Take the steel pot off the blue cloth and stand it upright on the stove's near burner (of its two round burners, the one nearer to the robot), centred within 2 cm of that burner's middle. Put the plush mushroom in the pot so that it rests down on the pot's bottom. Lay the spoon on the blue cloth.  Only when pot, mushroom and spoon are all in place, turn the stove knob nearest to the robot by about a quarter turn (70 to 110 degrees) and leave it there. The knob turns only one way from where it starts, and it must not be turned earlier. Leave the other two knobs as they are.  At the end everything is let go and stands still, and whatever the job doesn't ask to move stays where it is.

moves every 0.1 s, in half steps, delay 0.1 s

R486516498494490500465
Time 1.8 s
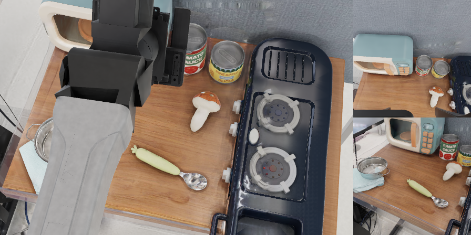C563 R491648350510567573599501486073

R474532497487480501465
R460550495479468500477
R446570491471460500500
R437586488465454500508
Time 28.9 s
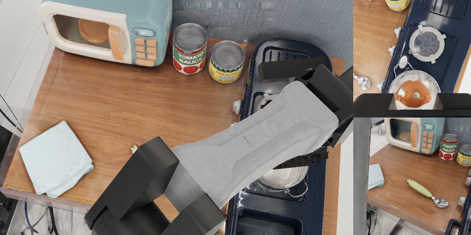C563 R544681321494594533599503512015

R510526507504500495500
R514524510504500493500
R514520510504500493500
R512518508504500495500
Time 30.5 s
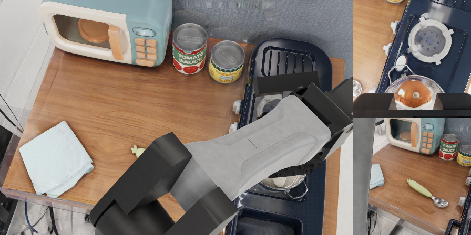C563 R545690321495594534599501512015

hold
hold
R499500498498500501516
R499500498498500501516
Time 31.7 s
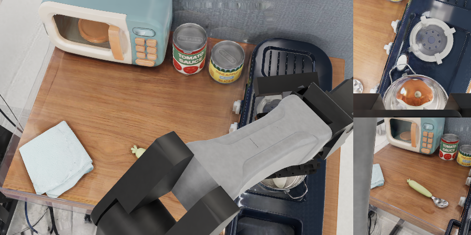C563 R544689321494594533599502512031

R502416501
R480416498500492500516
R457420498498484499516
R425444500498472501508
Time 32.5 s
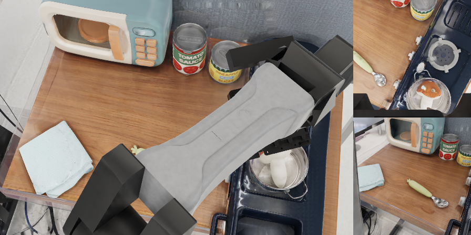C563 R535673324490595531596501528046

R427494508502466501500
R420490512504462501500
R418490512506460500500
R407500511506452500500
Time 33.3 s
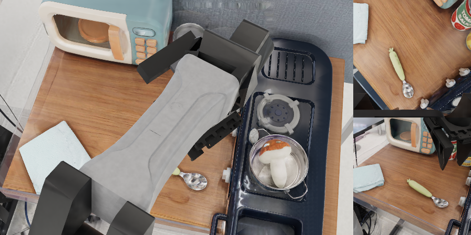C563 R510677327477595520575504566046

R453526518511468499500
R462524523515472498500
R463526521515472498500
R461524520513474499500
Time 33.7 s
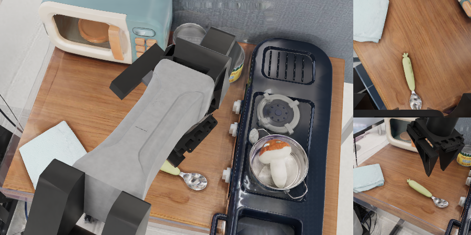C563 R503683327473595515564506577046

R473512521513482499500
R478508521513484499500
R481510517512486501500
R478514512510486501500
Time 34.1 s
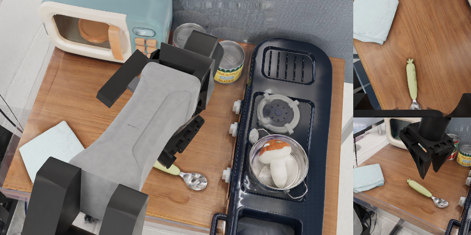C563 R499686328472595514556505582046

R478514512510486503500
R478512512510486503500
R478512512510488503500
R478512512508488502500
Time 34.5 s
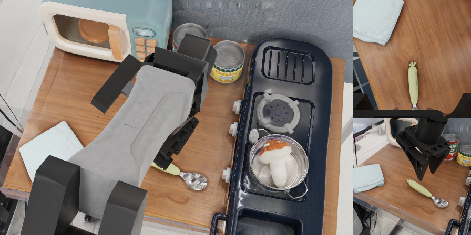C563 R497688329471595513552504585046

R480510511508490502500
R487504511508494502500
R489504509506496502500
R490504507506496502500
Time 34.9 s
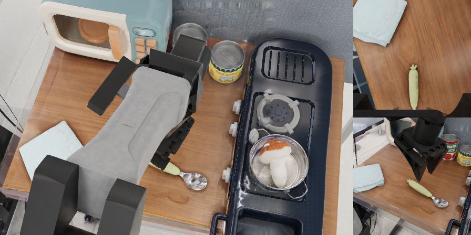C563 R496689329471595513549503587046

R490504506506496502500
R488504505506496502500
R490500506505496504500
R492496506
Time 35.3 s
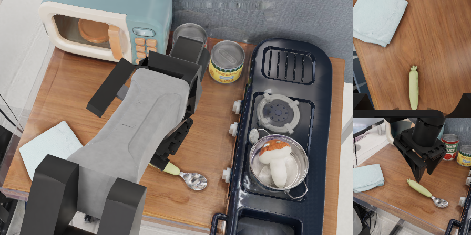C563 R496690329470595513549503587046

R496494505
R499494504
R499494502
R500496500
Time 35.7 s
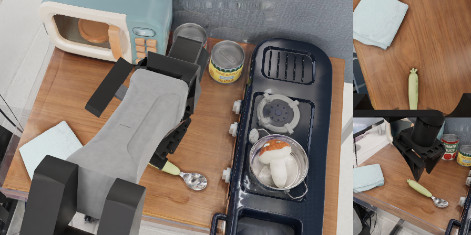C563 R495690330469594515548502588046

hold
hold
hold
R501522498
R502542501
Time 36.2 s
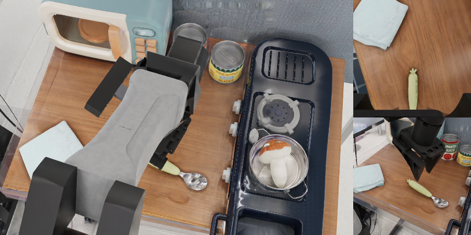C563 R495690330469594515548501588046

R500542500
R503544505
R504542509
R502546507
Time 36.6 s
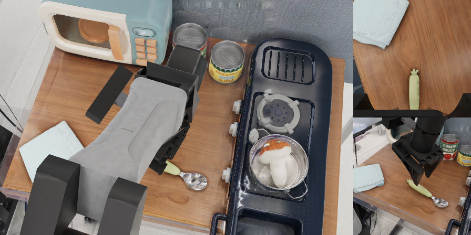C563 R495694330469594516548501588046

R501544502
R501536502
R501532504
R501530502
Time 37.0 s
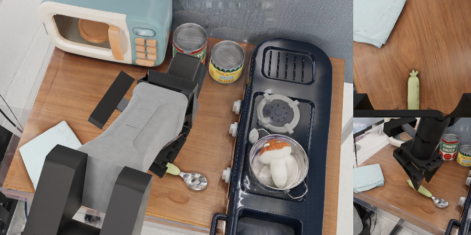C563 R495699330469594516548500588046

R502532501
R501534498
R501530498
R501522498
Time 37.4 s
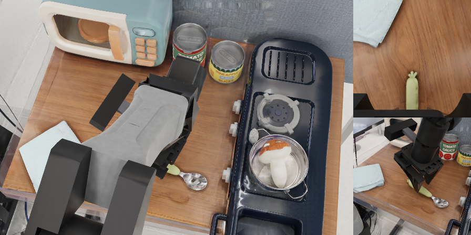C563 R495701331470594517548500588046

R501516498
R501514498
R499514496
R499514496
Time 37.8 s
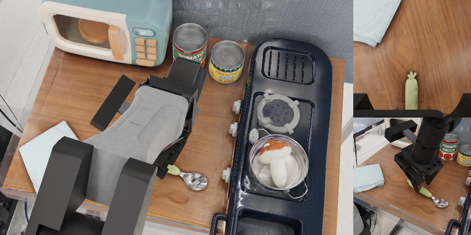C563 R495702331470594517548499588046

R499512496
R499508496
R501504498
hold
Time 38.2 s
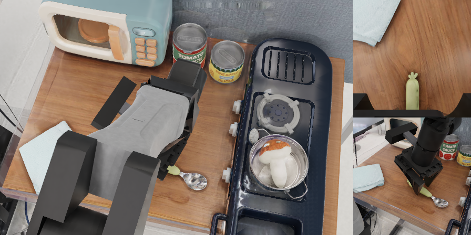C563 R495704330469594515548501588046

hold
hold
R500500500498500499468
R500500500498500499468
R500500500501502498480
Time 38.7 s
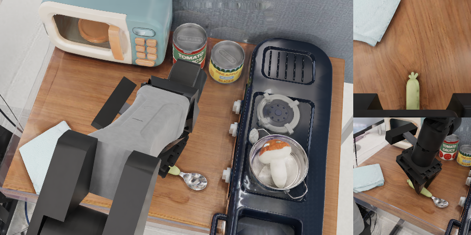C563 R495704330469594515548502588026

hold
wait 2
R502482501501500498506
R502464501
R502440501
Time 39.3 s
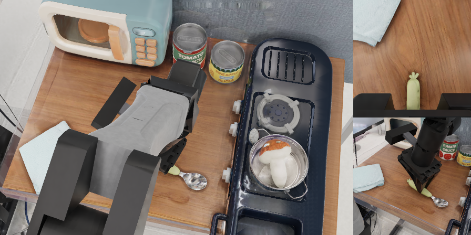C563 R495704330469594514548502588019

R503416503
R505428504
R503452497
R499478487
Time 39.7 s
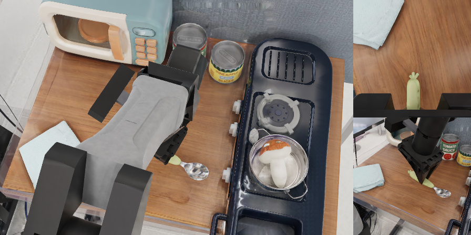C563 R495696332470594517547500588019

R498486485
R500486492
R503486497
R503488503
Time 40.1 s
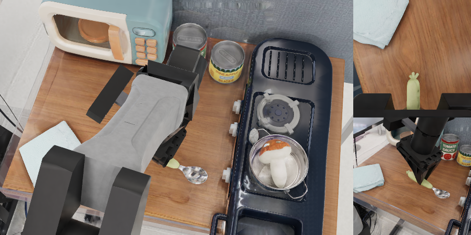C563 R494695330469594514547503588019

R505490505
R503494505
hold
hold
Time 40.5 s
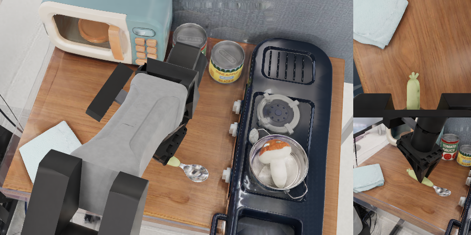C563 R495693330470594514547502588019

hold
R479500502500498500500
R458500503500494500500
R430500505500490500500
R416504503500488500500
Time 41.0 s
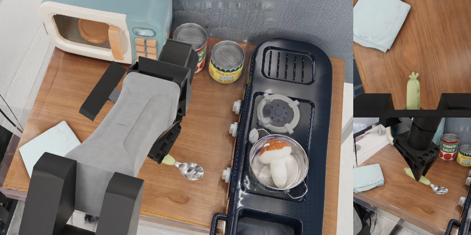C563 R491693331470594514545501589019

R415510501499490502500
R416514497498490501500
R417514499498492501500
R415512501500492500500
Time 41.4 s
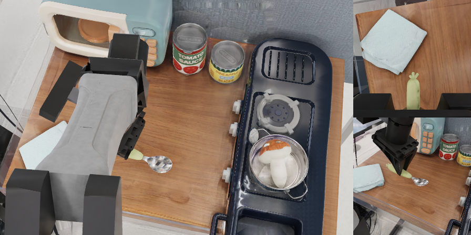C563 R477692332468594511536501593019

R442512500
R442512500500496500500
R437512501498496499500
R420512502498492499500
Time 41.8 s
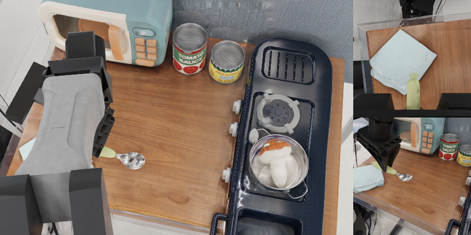C563 R465692332468594510531501595019

R436512505498494501500
R438512512499496502500
R440512514500496500500
R432514514500494500500
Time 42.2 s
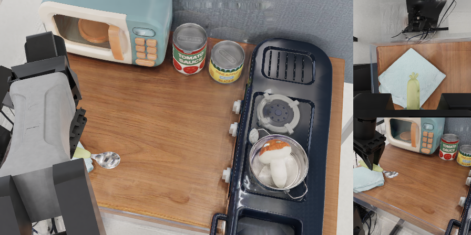C563 R454692332467594507525501597019

R437514511500492500500
R457526511
R476534510
R483540510498500499500
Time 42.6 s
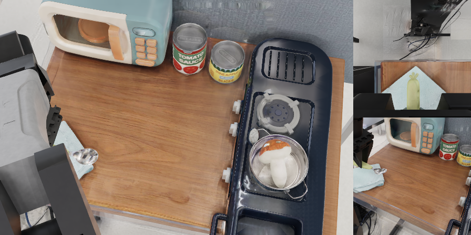C563 R445692333467594506520501598019

R486542506
R489538503
R494538500
R497540495
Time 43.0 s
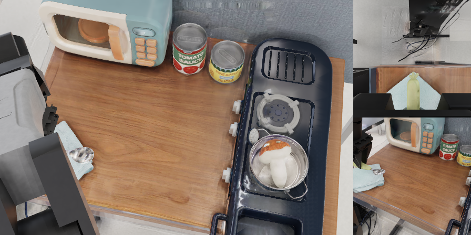C563 R443695334466594507520500598019

R500544492
R501546490495500496500
R500542492
R500536494
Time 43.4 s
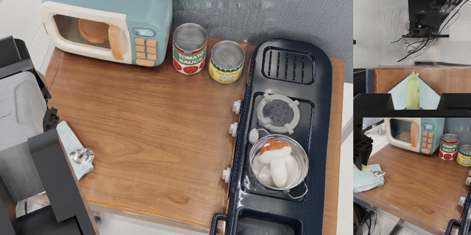C563 R443697334466594508521499598019

R502530492
R502528492
R503528490494498498500
R503528488494498498500
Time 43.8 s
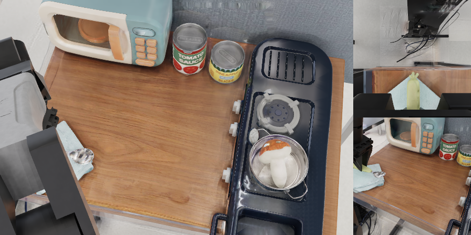C563 R442698335466594508521499598019

R503524490494498498500
R502514494
R498504501
hold
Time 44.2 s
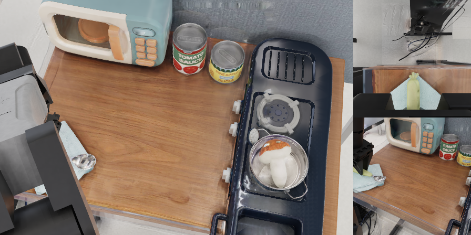C563 R443701334468594506521501598019

hold
hold
R498502499500500500518
R498502499500500500518
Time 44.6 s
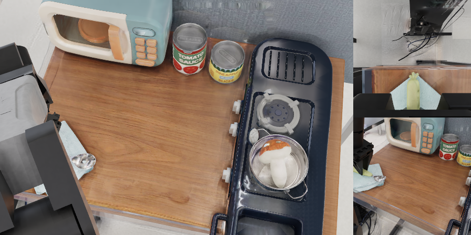C563 R443701334467594506521501598021

R499500498500500500513
hold
hold
hold
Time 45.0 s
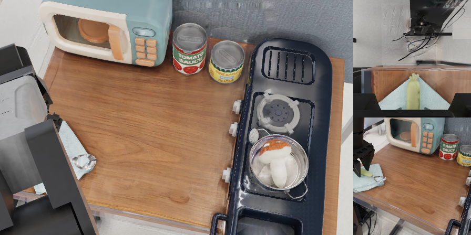C563 R443702334467594506520501598037

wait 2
R501480498
R501462498
R502438501
R499414504
R527412508501500496500
R560424500497500489500
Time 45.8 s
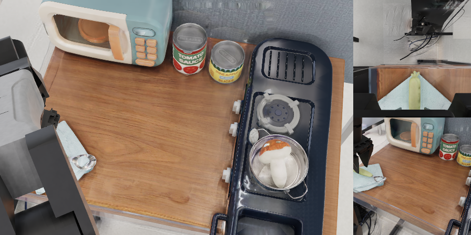C563 R443695334468594505520502598037

R609454489488498478500
R648474484484498468500
R668484481484496462500
R671486482482492460500
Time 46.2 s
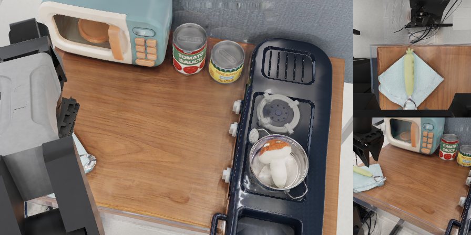C563 R457690333475597501522505597037

R670488486482490460500
R671492490483488458500
R671500490472486461500
R669502490460484464500
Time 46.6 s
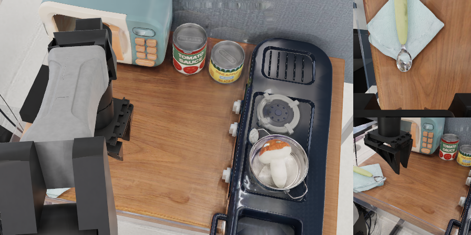C563 R482689331493599492523509597037

R662504492450482471500
R657504490443480475500
R633502484445482480500
R616498481449484483500
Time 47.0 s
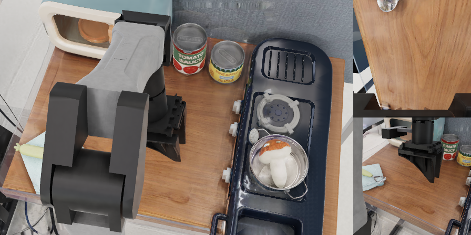C563 R506693331506595470522528593037

R585492480460486487500
R565488485468488489500
R541486487479492494500
R527486491487494496500
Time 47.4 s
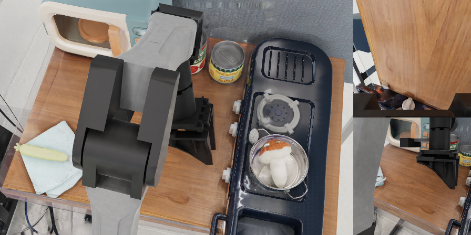C563 R517695330513588454519544588037

R521488493492496498500
R516490496494498498500
R515492498
R515492498
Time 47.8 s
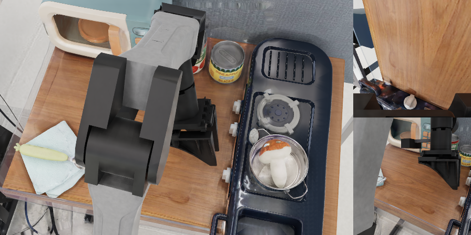C563 R519694329515586451517547587037

R513496499
R509498498
hold
hold
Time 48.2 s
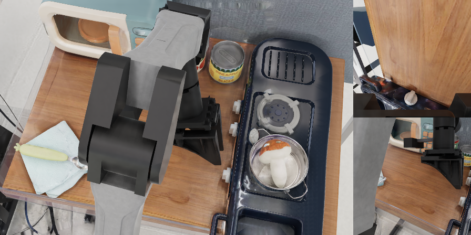C563 R520693329515585450518548586037

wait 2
R502510494494500500500
R502520486487500502500
R504530478480500503500
R503532476478502504500
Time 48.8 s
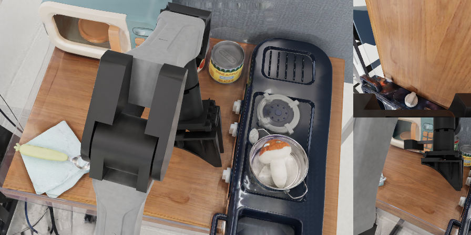C563 R521695328515583446517551584037

R504524480482500503500
R503518482484500504500
R504512487487500502500
R505508489489500503500
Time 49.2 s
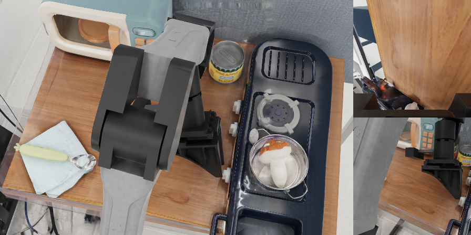C563 R521700325513577438516561578037

R507506490491500502500
R511504491
R513502491
R514502494
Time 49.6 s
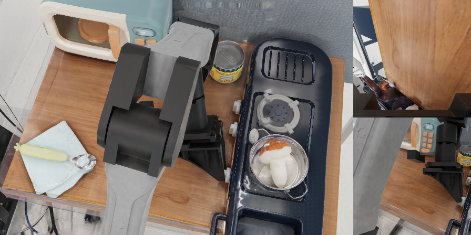C563 R522701323512575435516563576037

R509502496
R505502497
hold
hold
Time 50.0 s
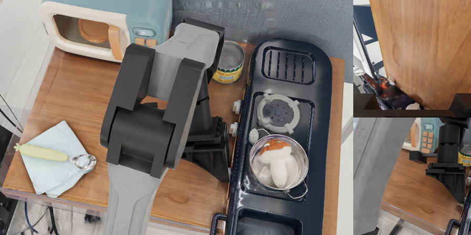C563 R524701323512575435516564576037

hold
R500502500500500500480
R500502500500500500480
R500502500500500500491
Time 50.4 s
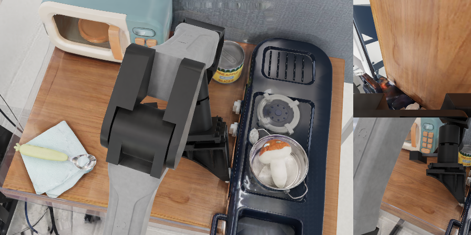C563 R524701323512575435516564575025

R500504500501500498493
R500502500502500499493
R500502500502500499493
R502508507509500498490
R503510511516500496490
R504512516527500493490
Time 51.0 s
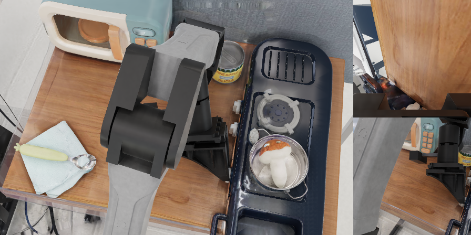C563 R524701323512575435516564575024

R505514520538500492490
R506514524548500491490
R507514527555500491490
R506512529557502491490
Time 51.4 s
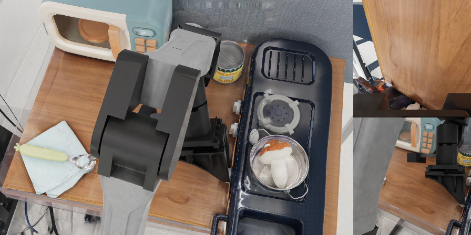C563 R524701322516582445517553583024

R506510529557502491490
R506508531556502493490
R506506531557502491490
R506504531558502494490
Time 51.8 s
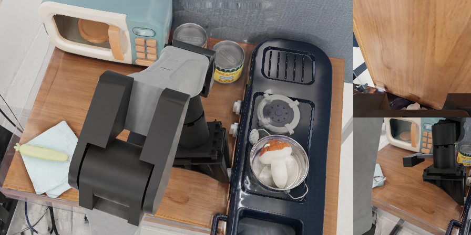C563 R524701323520591464518532593024

R506502529556502493490
R506500531556502493490
R506498531556500493490
R506496531557500491490
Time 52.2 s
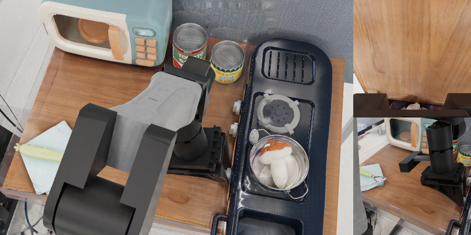C563 R524701323524596485519510598024

R506496531557500491490
R506494531557500491490
R506490531556500493490
R506488531556498493490
